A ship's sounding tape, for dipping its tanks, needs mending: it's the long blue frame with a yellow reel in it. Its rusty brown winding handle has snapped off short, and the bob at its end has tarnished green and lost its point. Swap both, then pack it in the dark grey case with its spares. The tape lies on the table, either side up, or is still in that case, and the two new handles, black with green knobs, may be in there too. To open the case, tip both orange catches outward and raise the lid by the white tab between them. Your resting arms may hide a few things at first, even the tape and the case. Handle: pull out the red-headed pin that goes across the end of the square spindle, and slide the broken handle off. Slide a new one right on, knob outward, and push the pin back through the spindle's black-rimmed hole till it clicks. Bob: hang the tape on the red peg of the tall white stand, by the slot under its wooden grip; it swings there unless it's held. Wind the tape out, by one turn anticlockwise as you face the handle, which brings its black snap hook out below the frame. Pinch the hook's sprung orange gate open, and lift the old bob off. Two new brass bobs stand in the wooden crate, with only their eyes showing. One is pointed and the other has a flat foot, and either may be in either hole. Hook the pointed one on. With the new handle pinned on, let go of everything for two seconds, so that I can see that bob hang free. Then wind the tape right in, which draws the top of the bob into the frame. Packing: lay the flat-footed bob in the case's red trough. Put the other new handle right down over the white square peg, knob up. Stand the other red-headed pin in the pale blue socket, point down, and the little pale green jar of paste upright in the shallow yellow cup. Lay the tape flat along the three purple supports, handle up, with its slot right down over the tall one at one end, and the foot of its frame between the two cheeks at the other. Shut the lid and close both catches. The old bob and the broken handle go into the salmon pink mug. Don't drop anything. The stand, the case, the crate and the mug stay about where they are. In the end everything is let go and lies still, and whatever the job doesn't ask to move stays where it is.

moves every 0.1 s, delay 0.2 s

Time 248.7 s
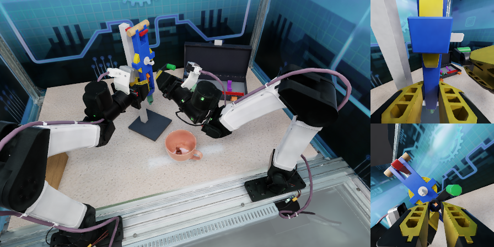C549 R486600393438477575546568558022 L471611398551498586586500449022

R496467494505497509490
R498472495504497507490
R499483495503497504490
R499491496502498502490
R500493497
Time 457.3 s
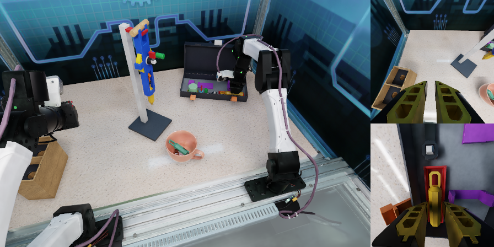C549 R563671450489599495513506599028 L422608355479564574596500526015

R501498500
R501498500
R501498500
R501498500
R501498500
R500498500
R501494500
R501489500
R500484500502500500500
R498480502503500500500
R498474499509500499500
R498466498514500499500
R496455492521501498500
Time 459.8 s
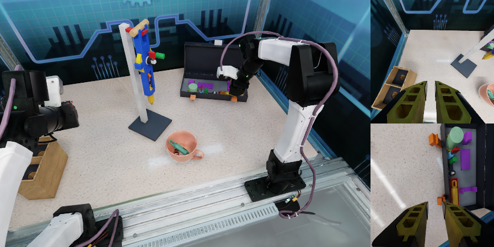C549 R552646425468591525522481596028 L422608355479564574596500526015

R463469488512500525500
R461467488512501527500
R466471489511500524500
R464467488511500526500
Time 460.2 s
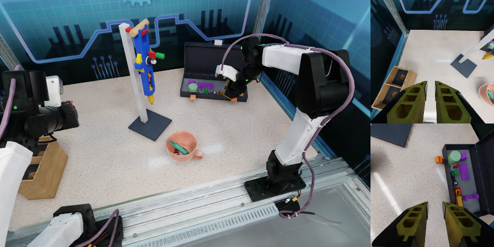C549 R545643418455584529526482595028 L422608355479564574596500526015

R462464487512500528500
R467468488511499524500
R465464486512499526500
R464461486513500528500
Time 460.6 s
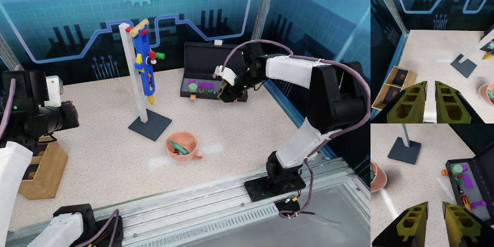C549 R538639410441574532532484594028 L422608355479564574596500526015

R468466487511499525500
R467461486512499527500
R465458485513500529500
R470462485512499525500
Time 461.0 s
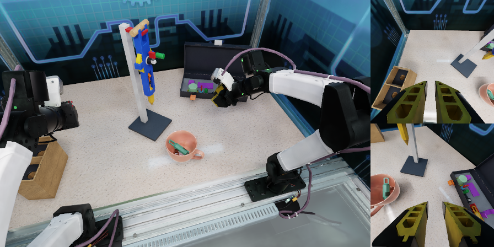C549 R531635403430562536536487592028 L422608355479564574596500526015

R467457486512500527500
R464452490513501529500
R468459491512500526500
R467457498513502526500
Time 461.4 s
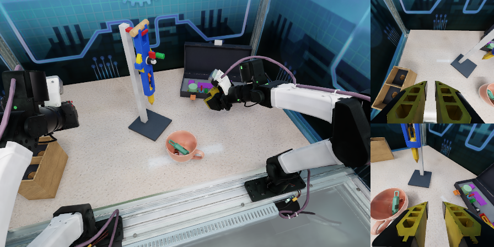C549 R522631396420547538538491592028 L422608355479564574596500526015

R463452505514504528500
R464454505514504527500
R463456505512504528500
R463453506512505530500
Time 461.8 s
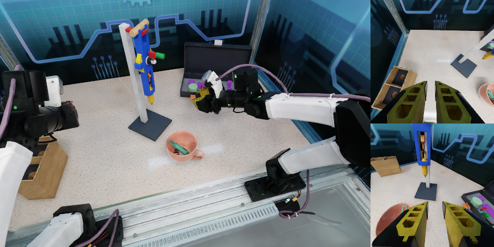C549 R511627392413532538538495592028 L422608355479564574596500526015

R467452504513505529500
R470451503513505529500
R477449503513505528500
R479450501512504527500
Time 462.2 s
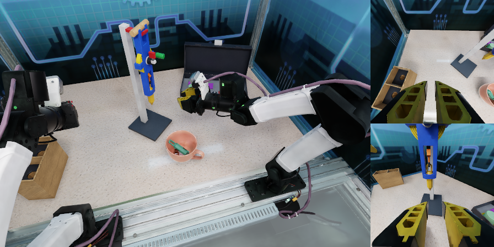C549 R498625392410517540540499592028 L422608355479564574596500526015

R483450501511504525500
R486449501511504524500
R489448502511503523500
R491449502511503522500
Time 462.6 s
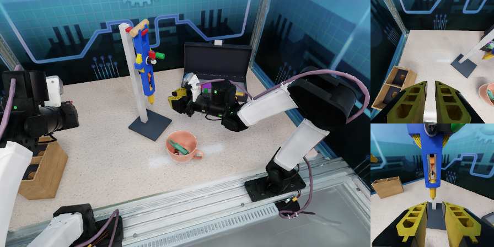C549 R490623392410505543543501590028 L422608355479564574596500526015

R493452501510502521500
R493454499510502520500
R493456498509501519500
R493457498509501518500
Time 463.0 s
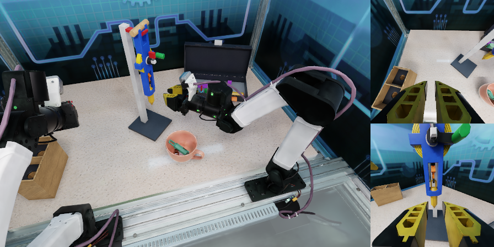C549 R487620392410498544544502590028 L422608355479564574596500526015

R497459498508501517500
R500461498508501515500
R502463498508501514500
R502464498507501514500
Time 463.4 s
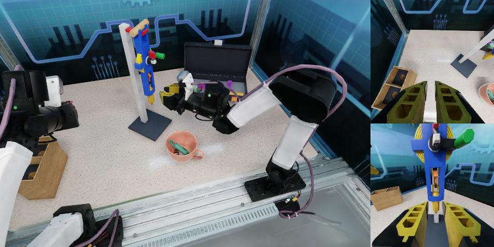C549 R485618392411493544544503590028 L422608355479564574596500526015

R501465498507501513500
R501465497507500513500
R501468497507500512500
R503473498506500510500
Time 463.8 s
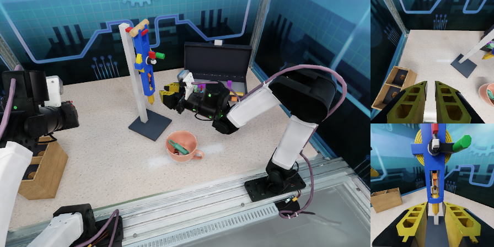C549 R485616392411490545545503589028 L422608355479564574596500526015

R503480498505500508500
R502486499504500506500
R502490499503500504500
R501495500
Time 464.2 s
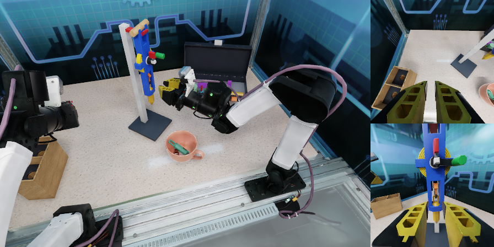C549 R485611392412482544545503589028 L422608355479564574596500526015

hold
hold
hold
hold
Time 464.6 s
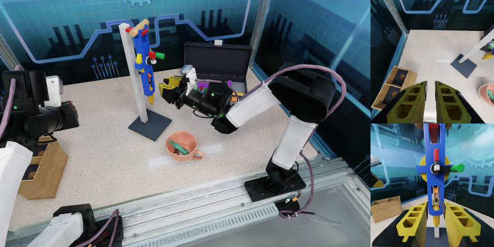C549 R485609392413479544545502589028 L422608355479564574596500526015

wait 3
R500502500
hold
hold
R495501503501501501540
R489499506502502502540
R485498508503502503521
R485494507504503505500
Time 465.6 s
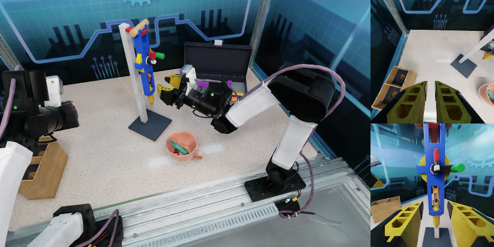C549 R484609393413479544545502589057 L422608355479564574596500526015

R486492506505503506500
R487491506505503506500
R489492506505503505500
R490492505505503504500
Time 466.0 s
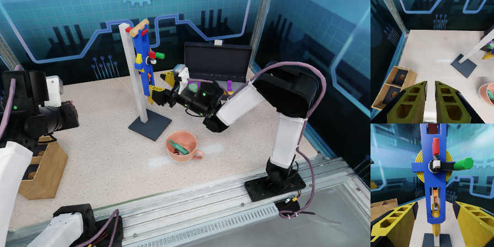C549 R479610396414476545546503589068 L422608355479564574596500526015

R494494502504502503500
R494496502503502502500
R494497502503501502500
R493498502503501501500
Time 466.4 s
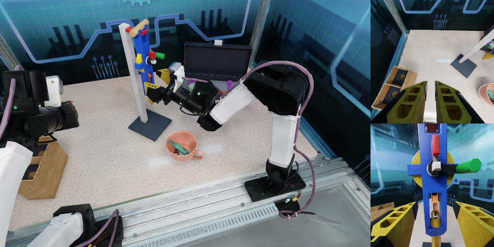C549 R476608398416472546547503588068 L422608355479564574596500526015

R493499502
R493500501
R492500502
R494502501
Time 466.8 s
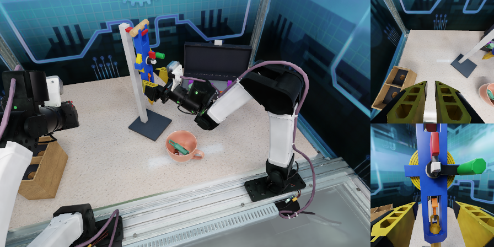C549 R474607399416470546547503588068 L422608355479564574596500526015

R496503500
R498504498
R498504498
R498504498
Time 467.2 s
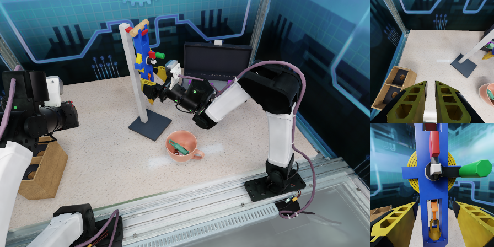C549 R473607400417469546547502588068 L422608355479564574596500526015

R498504498
R498504499
R499502500
hold
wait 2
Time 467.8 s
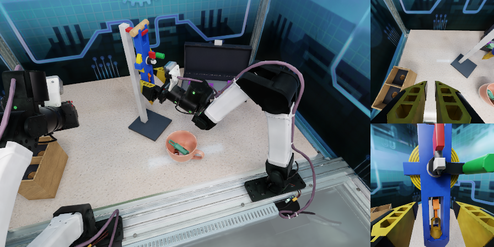C549 R472608400416470546548501588068 L422608355479564574596500526015

R500499499500500501460
R500499499500500501460
R500499499500500501460
R501499500500500501460
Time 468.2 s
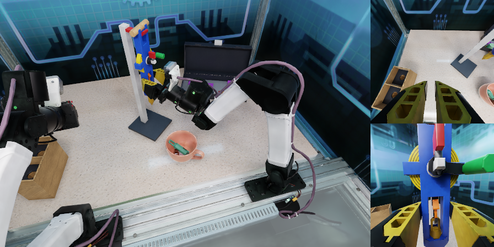C549 R472608400417470546548501588048 L422608355479564574596500526015

R501499500500500501460
R500499499500500501460
hold
hold
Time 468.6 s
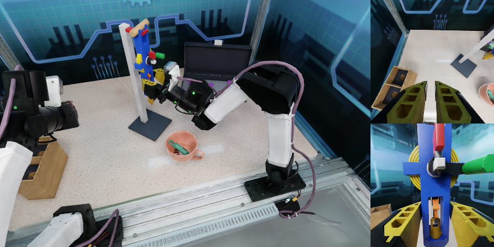C549 R472608400417470546548501588048 L422608355479564574596500526015

hold
hold
R501496499500502501490
R501493499500505501490
R501490500500507501490
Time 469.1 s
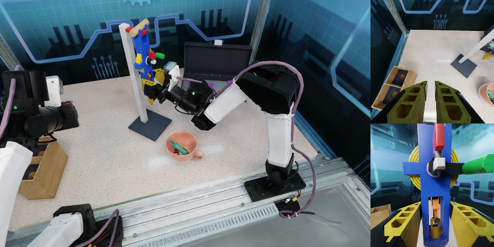C549 R472608400417469547549501587048 L422608355479564574596500526015

R501487500501509500490
R502484501501509500490
R502481501502510500490
R503481501502507500490
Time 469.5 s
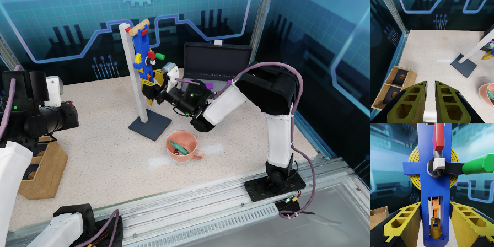C549 R472608399420469552554503584048 L422608355479564574596500526015

R503481501502505500490
R502481501502503500490
R502481500
R502481500
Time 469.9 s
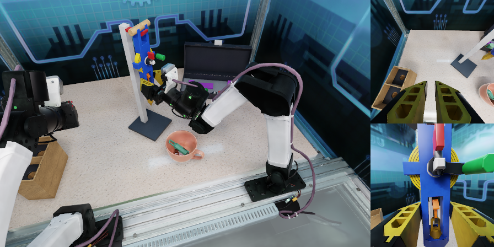C549 R472608399424470557559502581048 L422608355479564574596500526015

R502481499
R502482499
R502482499503500502490
R502482498503500503490
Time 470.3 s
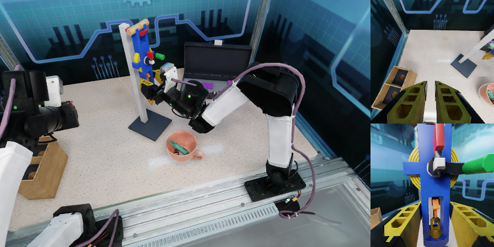C549 R472608400423472558560501580048 L422608355479564574596500526015

R503483498503500504490
R504483498503500505490
R504483498503500506490
R504483498503500506490
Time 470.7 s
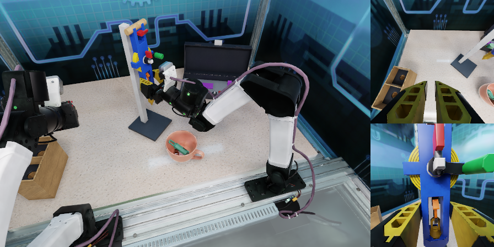C549 R471608400423475559560500580048 L422608355479564574596500526015

R504484498503500506490
R503484498503500506490
R503485498503500506490
R503487498502500505490
R503491499502500504490
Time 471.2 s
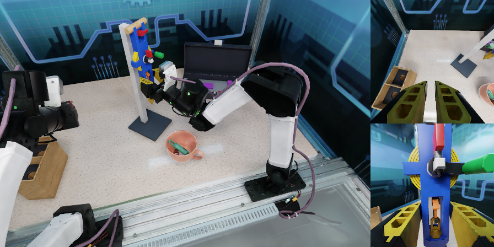C549 R471606400423474558560500580048 L422608355479564574596500526015

R501495499
hold
R499503501
R499505501
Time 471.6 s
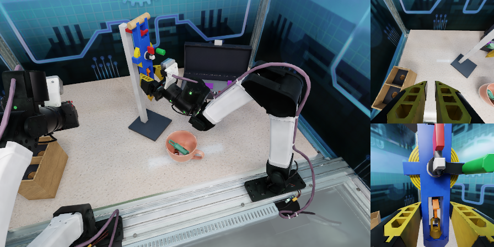C549 R472603399425468558560501580048 L422608355479564574596500526015

R499506501
R499505501
R499505501
R499505501
R499505501
R499505501
R502505499
R505505497
R508506495
R511506494
R514506492
R515506491
R516505491
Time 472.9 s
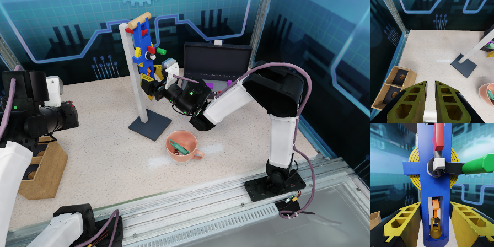C549 R473603399425468558560501580048 L422608355479564574596500526015

R516505490
R517504490
R516503490
R515502490
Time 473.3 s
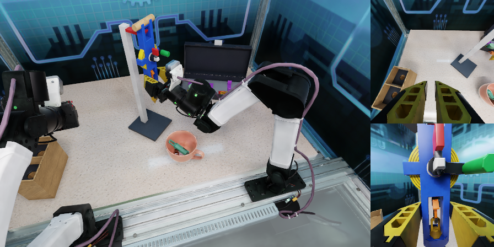C549 R476603397424469558560501580048 L422608355480564574596500526015

R514502491
R514503491
R514504491
R513505491
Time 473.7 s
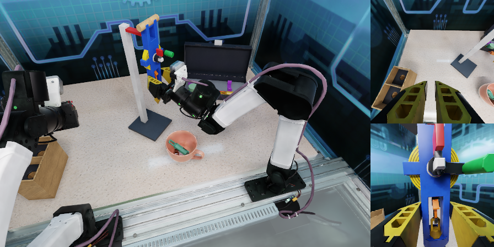C549 R479602395424469558560501580048 L422608355480564574596500526015

R510506493
R508506494
R506507495
R506507495
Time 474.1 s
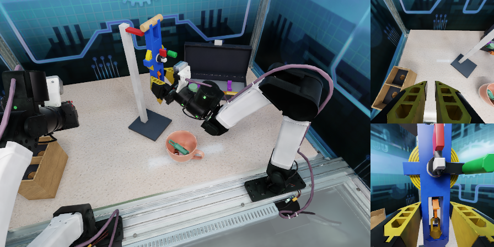C549 R482602394425468557560501580048 L422608355480564574596500526015

R505507496
R505507496
R504506497
R503503498
R502499499
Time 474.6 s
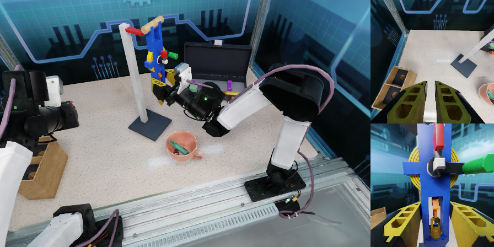C549 R483604393424469558560501580048 L422608355480564574596500526015

R501498499
hold
hold
R499502500
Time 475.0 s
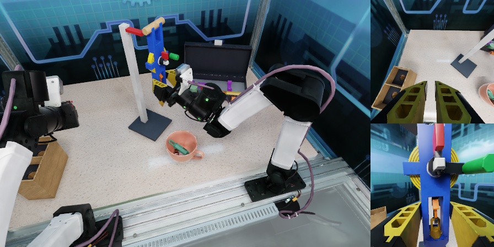C549 R483603393424469557560501580048 L422608355480564574596500526015

R499502501
R499502501
R499502501
R499502501
R499502501
R510503504499499497490
R520504507498499494490
R533505509498499491490
R539507513497499489490
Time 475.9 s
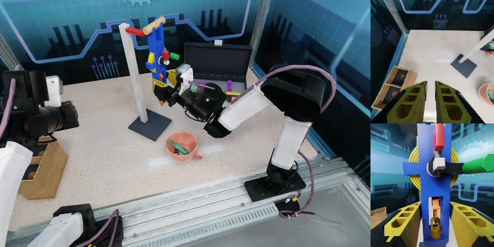C549 R484603392424469557560501580048 L422608355480564574596500526015

R528511510496498489490
R524518508495496487490
R524525507493494484490
R522529507493494484490
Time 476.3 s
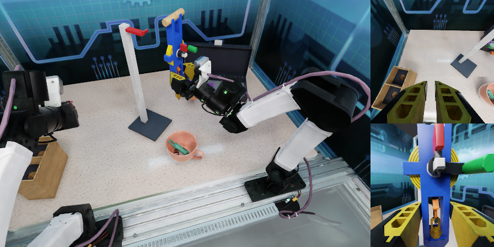C549 R498598396425470559563497578048 L422608355480564574596500526015

R524530514492496481490
R522532517491494479490
R520539524490494473490
R517542530490494470490
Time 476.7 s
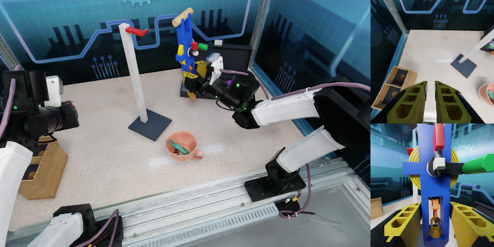C549 R508600399422479559562492578048 L422608355480564574596500526015

R505532520491493477490
R504526520492493478490
R507527524493493476490
R505522521494494480490
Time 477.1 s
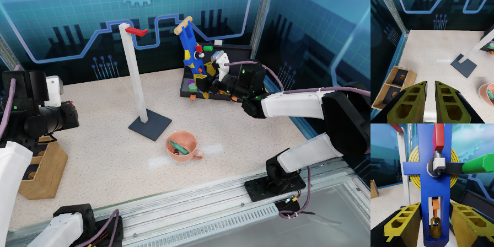C549 R516609407420501560559485579048 L422608355480564574596500526015

R511527527493495478490
R512534527491494476490
R509530521491494480490
R513531523490495479490
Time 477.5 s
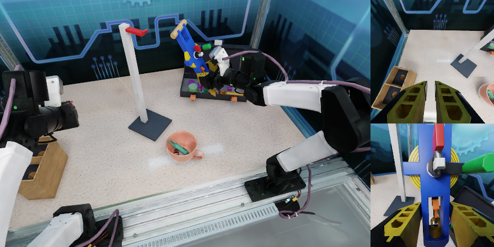C549 R519612414420517558554476581048 L422608355480564574596500526015

R514533522489494477490
R511528518490494481490
R515530520490495480490
R518534520489495477490
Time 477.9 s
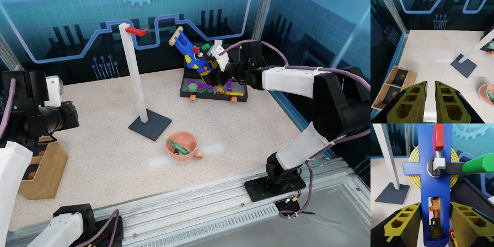C549 R524618425426536557548469582048 L422608355480564574596500526015

R514530517489495481490
R519533520489496479490
R523536520488496477490
R518532515488496482490
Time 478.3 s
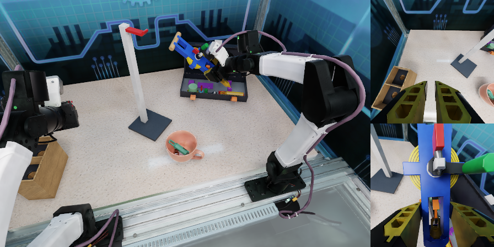C549 R527622431432549554541464584048 L422608355480564574596500526015

R522534517487497480490
R524537516486497477490
R518532512487497482490
R522534513486498480490
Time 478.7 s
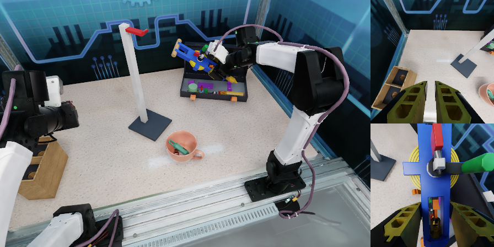C549 R532627439441562552533459585048 L422608355480564574596500526015

R527538512484498478490
R527538516484498477490
R529539514484498477490
R529540507483498479490
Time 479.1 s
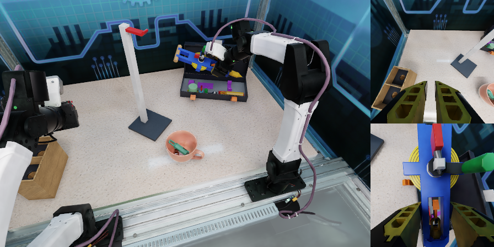C549 R536631448454573551525456586048 L422608355480564574596500526015

R527540503482498480490
R523540502482498485490
R520542502482499489490
R517543502481499493490
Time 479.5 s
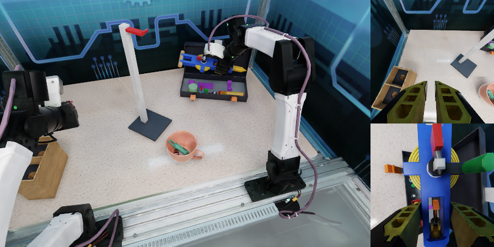C549 R541636457468581548516454587048 L422608355480564574596500526015

R516544503481499496490
R514544501481499497490
R513542497481499498490
R511536490481499499490
